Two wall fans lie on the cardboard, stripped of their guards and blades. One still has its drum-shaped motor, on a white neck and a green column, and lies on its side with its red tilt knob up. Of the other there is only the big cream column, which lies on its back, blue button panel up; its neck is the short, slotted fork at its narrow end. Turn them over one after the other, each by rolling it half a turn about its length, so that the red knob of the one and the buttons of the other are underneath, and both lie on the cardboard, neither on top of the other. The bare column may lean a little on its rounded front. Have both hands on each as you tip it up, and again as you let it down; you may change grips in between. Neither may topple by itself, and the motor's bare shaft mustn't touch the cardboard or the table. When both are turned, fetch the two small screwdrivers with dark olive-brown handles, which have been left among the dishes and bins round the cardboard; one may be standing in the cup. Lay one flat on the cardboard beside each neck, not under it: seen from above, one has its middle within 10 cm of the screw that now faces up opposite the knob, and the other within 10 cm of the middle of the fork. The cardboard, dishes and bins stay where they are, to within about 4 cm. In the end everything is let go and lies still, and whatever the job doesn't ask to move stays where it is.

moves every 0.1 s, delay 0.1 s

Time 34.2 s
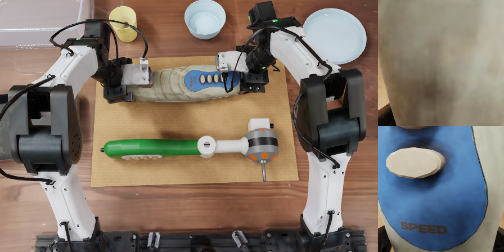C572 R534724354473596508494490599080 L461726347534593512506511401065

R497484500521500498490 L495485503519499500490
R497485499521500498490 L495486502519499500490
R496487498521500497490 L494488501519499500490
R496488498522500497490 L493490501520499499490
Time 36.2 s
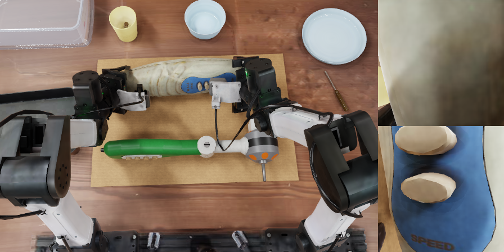C572 R531718353476573564494433574096 L459720353534554577501582442065

R497492504482501501500 L497502496498498498490
R496494504482501501500 L497502496498498498490
R496495506482501502500 L497502496498499498490
R495496506482501502500 L497502496
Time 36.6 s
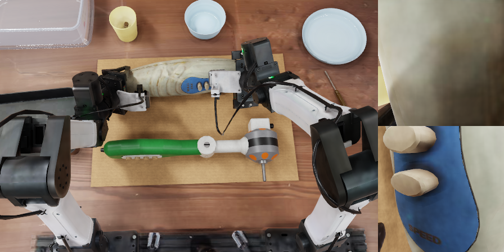C572 R531718353479586546494452587096 L459720352534554577502582442065

R495496507482501502500 L497502496
R494495508482501502500 L497502496
R494495509483501502500 L498502496
R494495510484501503500 L498501497
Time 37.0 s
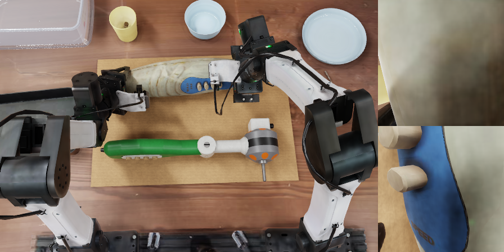C572 R531720352480596521495478597096 L459721352534554577503581441065

R495496510484501503500
R495497508483501502500
R495499507483501502500
R494501506484500502500
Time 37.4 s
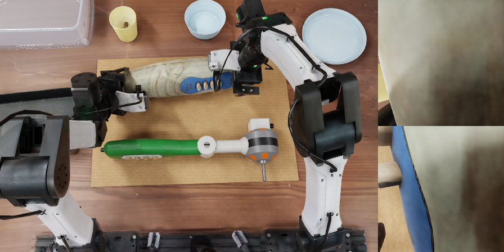C572 R531720352481598497497503600096 L458721352534555577504581441065

R495502505486500502500
R495501505490500503500
R496499503492500502500
R496497501491500502500
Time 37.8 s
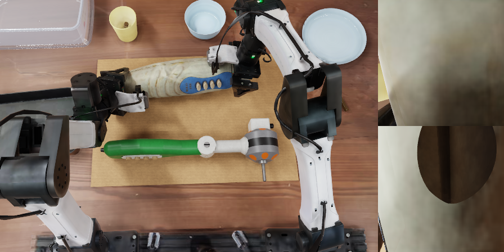C572 R531722351481596479499521598096 L458721352534555576504580441065

R497496499493499502500
R497499499496499502500
R497498500499499502460
R497496502500499502460
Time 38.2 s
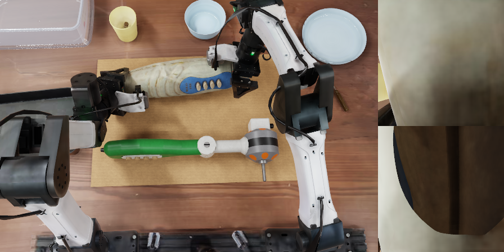C572 R530722350480594471500529596066 L458721352534555576504580441065

R498496502501499502460
R498497502501498501460
R498497502501498501460 L500498501
R498497503502498501460 L500498501
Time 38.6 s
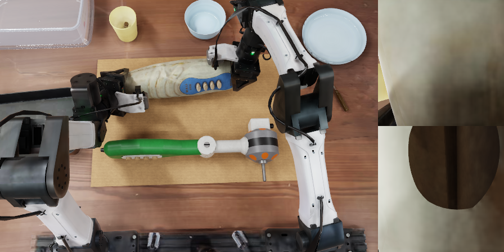C572 R530722350479593470500530595048 L458721351534555576504580440065

R498497503502498501460
R498497503502498501490
R498497504502498501490
R498497504502498501490
R498497504503498501490
R498497504503497501490
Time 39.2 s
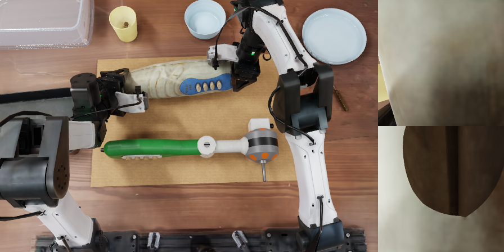C572 R530722349479593470501531595047 L458721351534555576503580441065

R499496504503497500490
R499496504503497500490
R498497504503497501490
R498497504503497501490
R498497504503497501490
R498497504503497501490
R498497504503497501490
R499497504503497500490
R499496504503497500490
R499497504503498500490
R499497504503498500490
R499497503502498500490
R499496503502498500490
R499496504503498500490
R499496504503498500490
R499496503503498500490
